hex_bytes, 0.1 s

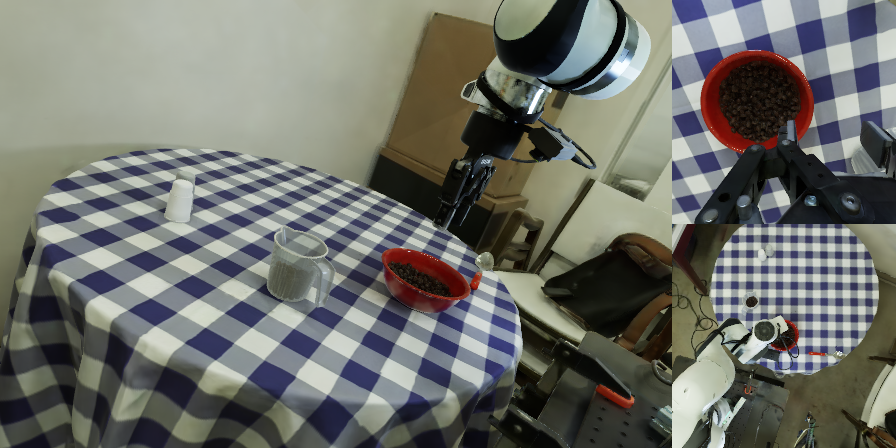R 237 199 629, -5 100 -3, -60 -6 -79, 55. Camera 375, 11 37 92, 96 -29 0

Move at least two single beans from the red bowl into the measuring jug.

81179687681880C818563
